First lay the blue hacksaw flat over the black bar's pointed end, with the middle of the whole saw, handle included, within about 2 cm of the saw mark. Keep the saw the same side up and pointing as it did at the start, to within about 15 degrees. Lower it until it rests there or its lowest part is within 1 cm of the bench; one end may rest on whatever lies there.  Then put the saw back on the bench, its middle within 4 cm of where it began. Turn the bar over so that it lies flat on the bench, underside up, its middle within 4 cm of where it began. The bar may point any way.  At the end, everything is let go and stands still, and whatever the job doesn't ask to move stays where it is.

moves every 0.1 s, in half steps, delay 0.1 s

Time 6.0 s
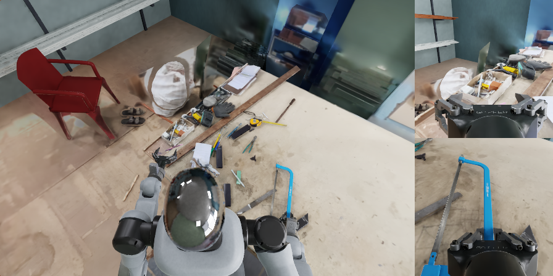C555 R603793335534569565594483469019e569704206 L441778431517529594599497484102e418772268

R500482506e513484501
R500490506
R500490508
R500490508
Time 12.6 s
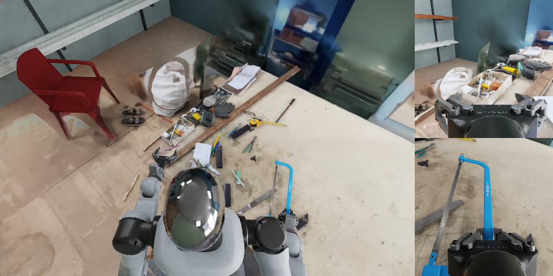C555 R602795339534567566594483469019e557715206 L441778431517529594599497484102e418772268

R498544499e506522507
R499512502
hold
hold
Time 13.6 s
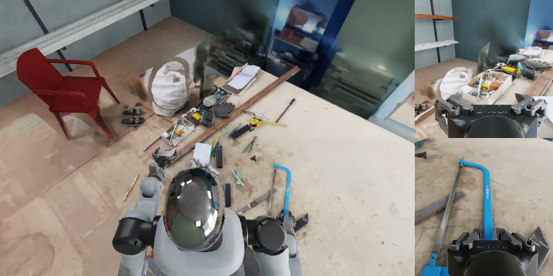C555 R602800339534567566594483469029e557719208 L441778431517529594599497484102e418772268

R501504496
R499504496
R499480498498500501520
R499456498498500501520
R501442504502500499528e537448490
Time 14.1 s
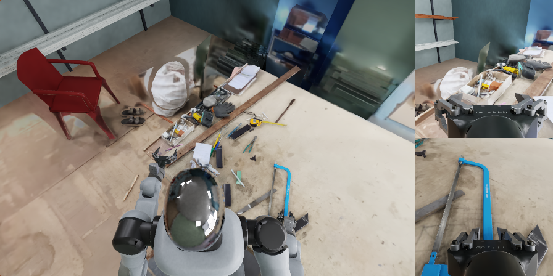C555 R602797338534568565594483469045e559716207 L441778431517529594599497484102e418772268

R501448502502500499518e547440492
R496472501499496498511
R499488502
R501496502
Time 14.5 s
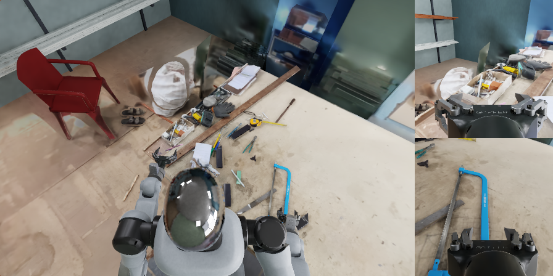C555 R602791338534568565594483469063e563709206 L441778431517529594599497484102e418772268

R501496502
R499496502
R499496502
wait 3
R501498504e502500501
R501492512503492497500e513496503
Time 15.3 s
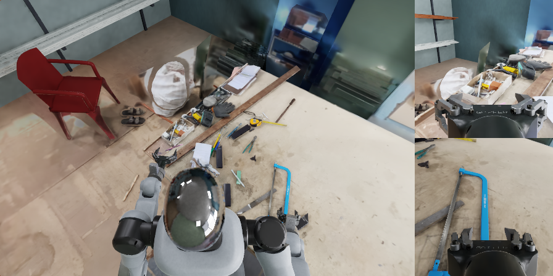C555 R602790338533568566594484469063e564709206 L441778431517529594599497484102e418772268

R500484525504480493500e526490504
R499482529503468489500e539484506
R493476537506460484500e550478510
R485478537504452482500e560474515
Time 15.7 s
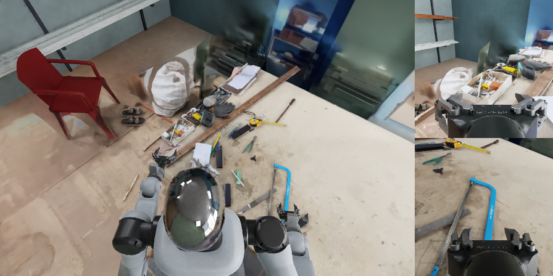C555 R600785345523562575597477489063e572706208 L441778431517529594599497484102e418772268

R469482533502440483500e569470519
R461484525499432480500e573468526
R456498507494428477500e577466532
R452506490490422476500e579466539
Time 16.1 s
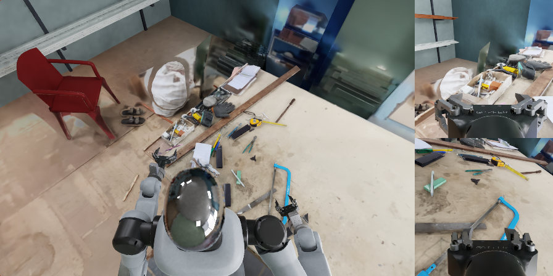C555 R590781350491561579586465537063e586700213 L441778431517529594599497484102e418772268

R456520468483418475500e580466545
R472528449478418473500e578468552
R494534431475418469500e574470555
R516534421473420468500e569472558
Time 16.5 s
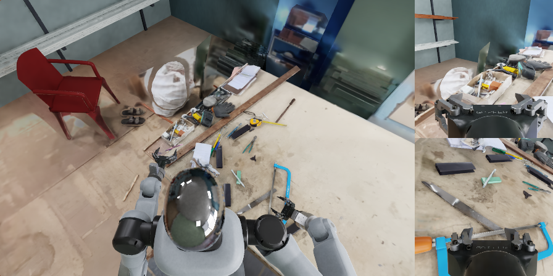C555 R583786339461576553539462584063e601694223 L441778431517529594599497484102e418772268

R543534420470426466500e563476560
R565528425470432466500e558480561
R582518435473438468500e551484559
R591510447475446469500e543488555
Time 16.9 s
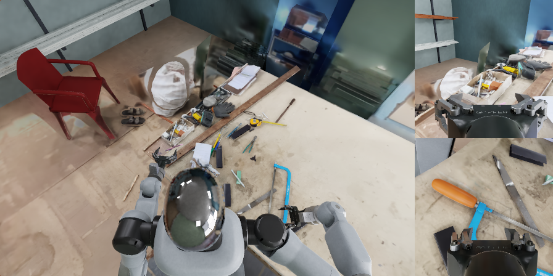C555 R594792323464592513482479596063e613689234 L441778431517529594599497484102e418772268

R589504462478456471500e536492549
R578498475481464476500e527494540
R560494486487474483500e520496530
R540496494493486487500e510496516
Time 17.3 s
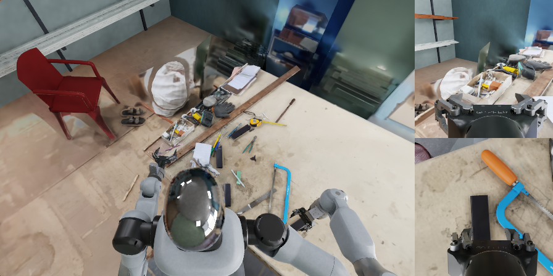C555 R610791318480598492454497589063e619688242 L441778431517529594599497484102e418772268

R518500497498496494500e503498505
R506502500
R502500499
hold
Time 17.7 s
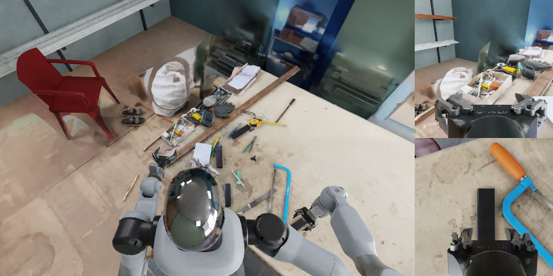C555 R611791318482598491452499588063e620687244 L441778431517529594599497484102e418772268

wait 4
R499520498e504502507
R496558493e510506516
R493568487e511508520
R493536489e507506513
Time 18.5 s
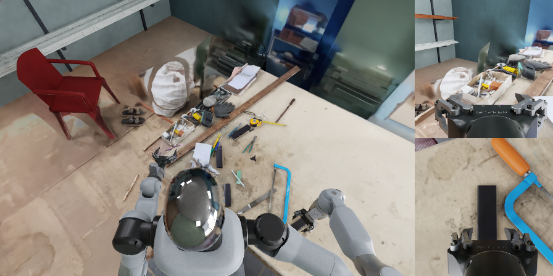C555 R611800316483598492452499588063e621688245 L441778431517529594599497484102e418772268

R498508499
hold
hold
hold
R499502502500500500460
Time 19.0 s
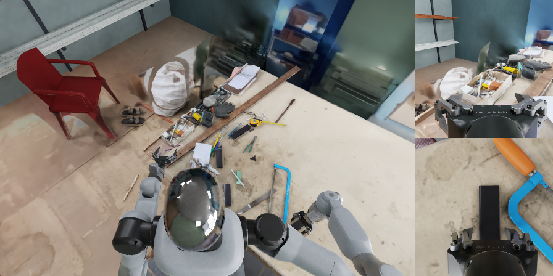C555 R611801316482598491452499588063e621688246 L441778431517529594599497484102e418772268

R500502500500500500460
R500500500500500500460
R500500500500500500460
R500500500500500500460
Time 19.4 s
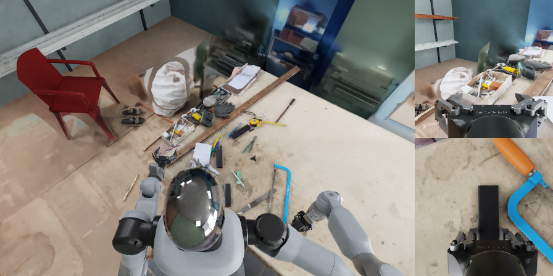C555 R611801316482598491453499588042e622688246 L441778431517529594599497484102e418772268

R500500500500500500460
R500482500
R500462500
R501456502e485518473
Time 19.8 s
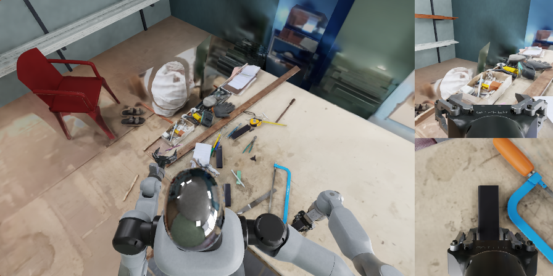C555 R611797316482598491453500588042e621689245 L441778431517529594599497484102e418772268

R500462500e486522477
R497478505
R499492502
hold
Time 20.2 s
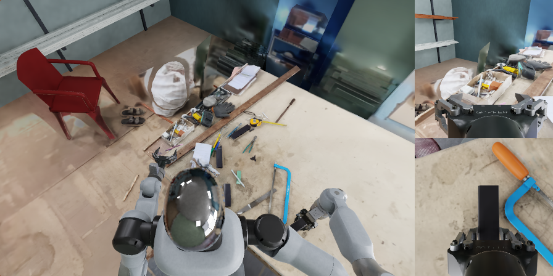C555 R611793316482598491453500588042e619691242 L441778431517529594599497484102e418772268

hold
R487490528507500502490e504500507
R452464602524502506490e515498525
R405426690547504512490e530498550
R359384740561502519490e537498569
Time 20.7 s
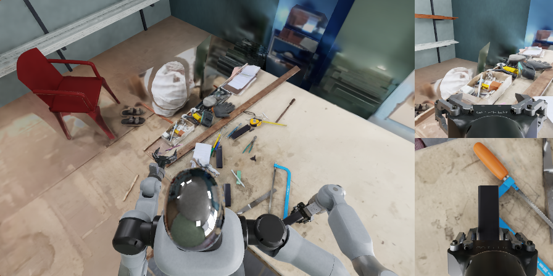C555 R602785336477597510456481588042e622690247 L441778431517529594599497484102e418772268

R327346744566500524490e540498580
R309322718567498526490e536500583
R318322666560496525490e529500577
R347348609547494523490e521500563
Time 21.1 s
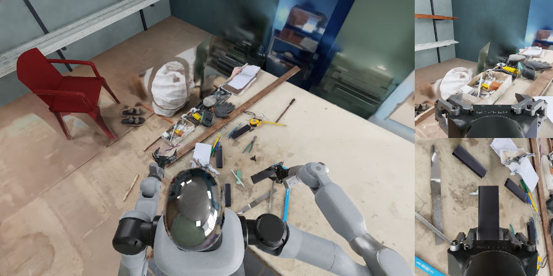C555 R566751381461576553467435568042e628690261 L441778431517529594599497484102e418772268

R403404555529494515490e513500540
R459464517510496506490e505500517
R492496502
hold
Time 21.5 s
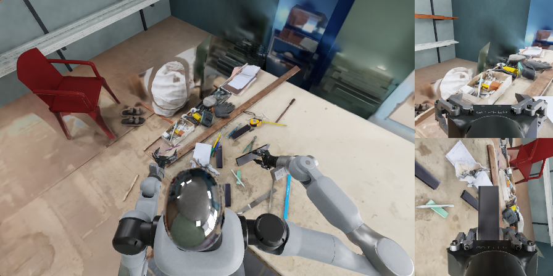C555 R554740388455566560469425559042e630690268 L441778431517529594599497484102e417773269

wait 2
L513492503501502498500e499500504
L553470513506510490500e494504518
L607438521514520482500e485506537
L650410520518528475500e479506553
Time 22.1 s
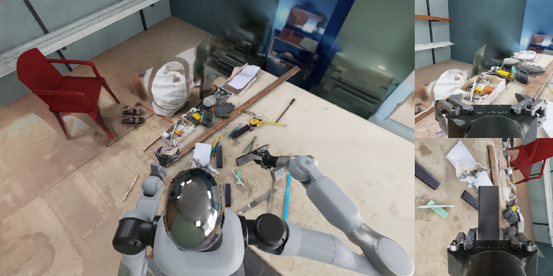C555 R554740388455566560469426559042e630690268 L452771433525523594597491476102e416773273

L684396507517536469500e475506569
L705380492517542464500e472504582
L713378467515544463500e468498591
L710390441507548465500e465492596
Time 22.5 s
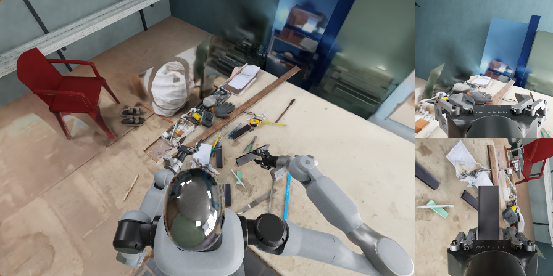C555 R554740388455566560469426559042e630690268 L493746430555501584580471448102e410773288

L699406416502550467500e464484598
L675426404496548470500e461476597
L652456396490544476500e463470595
L624484399483540484500e465464588
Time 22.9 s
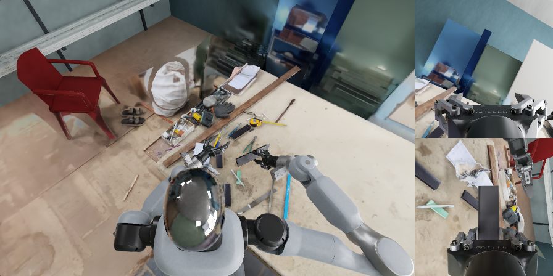C555 R554740388455566560469426559042e630690268 L530729410579487560549452427102e403769308

L603508403479536489500e467462579
L576524418480528495500e471462570
L556536431479522499500e474462559
L536540449480516501500e479468547
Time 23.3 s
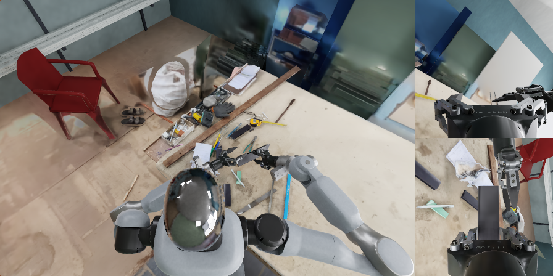C555 R554740388455566560469426559042e630690268 L547732393589490544529438427102e397762322

L524534465486512502500e484474533
L511524480492506502500e491484519
L502510493e496494507
hold
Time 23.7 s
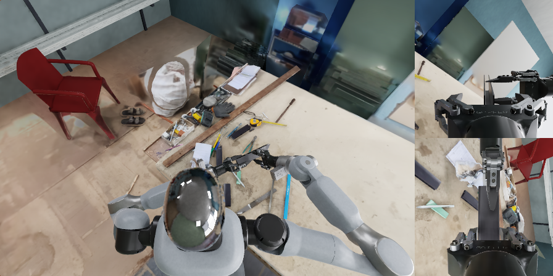C555 R554740388455566560469426559042e630690268 L550737388592494539525433430102e394758327

hold
hold
hold
L502502499500500500470
L501506498500500500470
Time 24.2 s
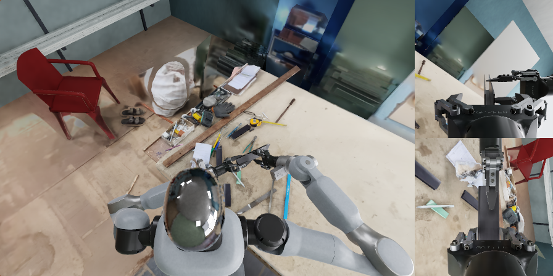C555 R554740388455566560469426559042e630690268 L550737388592494539525433430094e394758327

L502506499500500500460
L502504499500500500460
L500502500500500500460
L500502500500500500460
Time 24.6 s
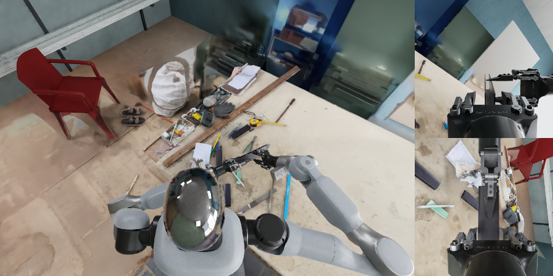C555 R554740388455566560469426559042e630690268 L550737388592494539526433430037e394758327

L502502499500500500463
L502502499500500500476
L501502498500500500485
L499502498500500500485
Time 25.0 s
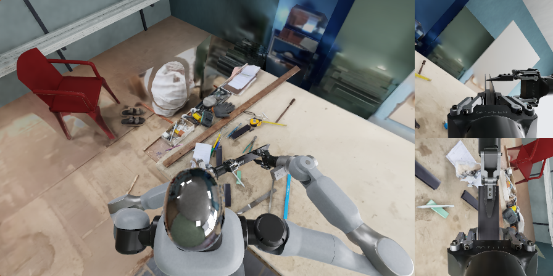C555 R554740388455566560469426559042e630690268 L550738388592494540526433430016e394758327

L499500498500500500485
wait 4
R498498501500500500535
R498498501500502500534
R500500500500500500530
R498500499500498500512
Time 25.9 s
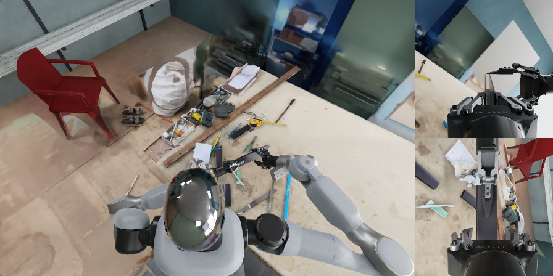C555 R554740388455566560470425559073e630690268 L550738387592494539526433430016e394758327

hold
hold
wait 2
L501498502523498510490
L501500502545498521490
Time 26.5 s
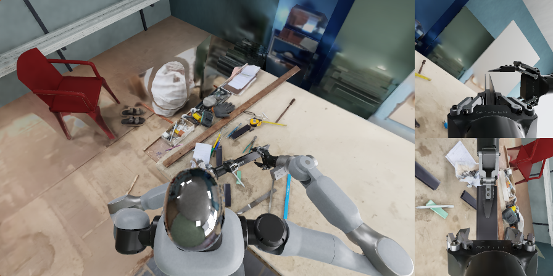C555 R554740388455566560470425559075e630690268 L550738388592494540529440425016e393757329

L501502498566496530490
L501502498582494538490
Re499518498 L503502495590494542490
Re499520498 L501500498592494544490
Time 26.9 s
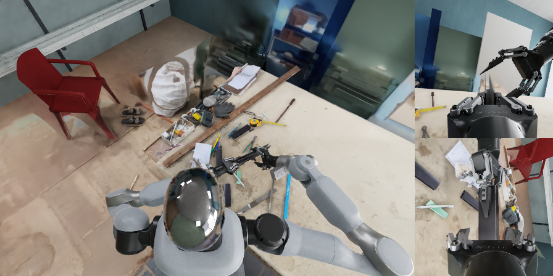C555 R554740388455566560469426560075e630691268 L550738387591495541541502409016e391750336

L501502496592494544490
L501502496594494543490
L503504495594496543490
L501504498592494544490
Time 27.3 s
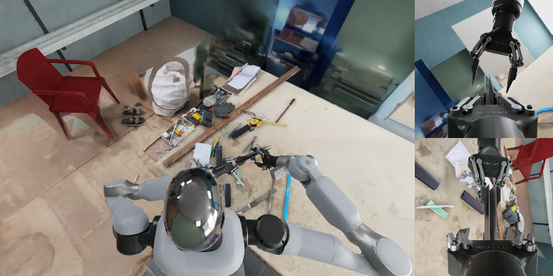C555 R554740388455566560470425559075e630692268 L551740386591495542532573439016e390741345

L500504500594492543490
L501504496594494543490
L503506495592494544490
L503506497593494546490
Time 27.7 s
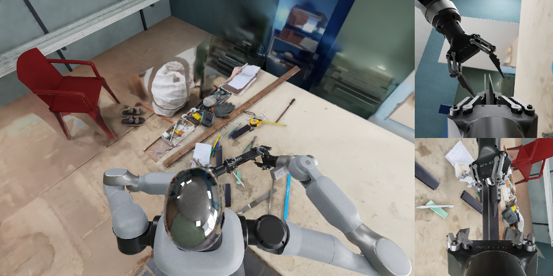C555 R554740388455566560470425559075e630693268 L550742387590494544503600507016e391730354

L501506498585494542490
L501504498580496537490e513464526
L501508498564496531490e506486509
L499510504548494525490
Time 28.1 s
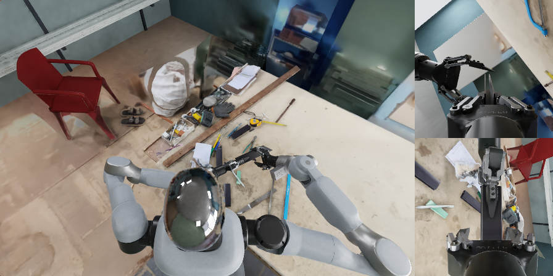C555 R554740388455566560470425559075e630693268 L550743388590493543477576561016e393720361

L501504502524498512490
Le497504497
L500506500e496512493
L499504502
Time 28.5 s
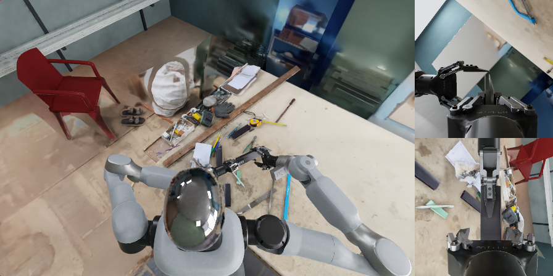C555 R554740388455566560470425559075e630693268 L550743388590493543473568568016e394719362

L499502504
L499502504
hold
hold
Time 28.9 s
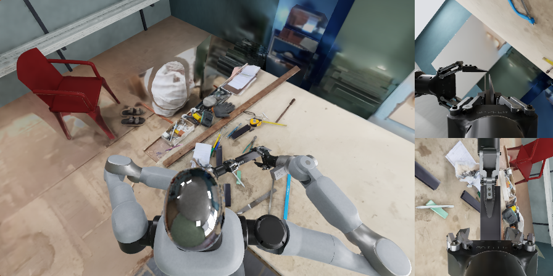C555 R554740388455566560470425559075e630693268 L550743388590493543472567568016e394719362

hold
hold
R500498500500500500480
R499494502500500500480
R499494502500500500460 Le492520486
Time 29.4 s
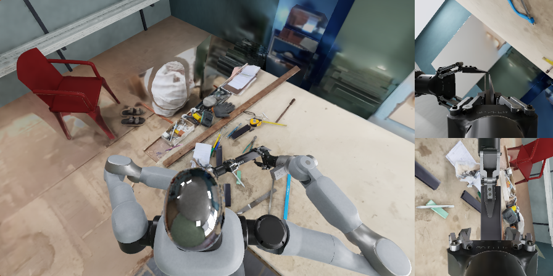C555 R554740388455566560469426560059e630693268 L550743388590493543472567568016e394720362

R499494502500500500460 Le493520487
R498496501500500500460
R500498500501500502460
R500500500501500502460
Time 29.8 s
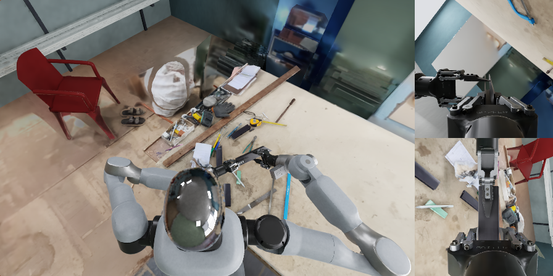C555 R554739388455566560469426559042e631693269 L550743388590493543472567569016e393721361

R500500500500502500460
L500500500500500500540
L500500500500500500540
L500502500501500502540
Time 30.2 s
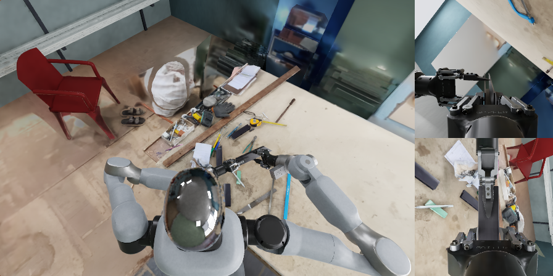C555 R554739388456566560470426560042e631693269 L550743389590493544472568568041e393722361

L501502498501500502540
L501500496502502499529
L501498496500502500518
L500504500500500500506
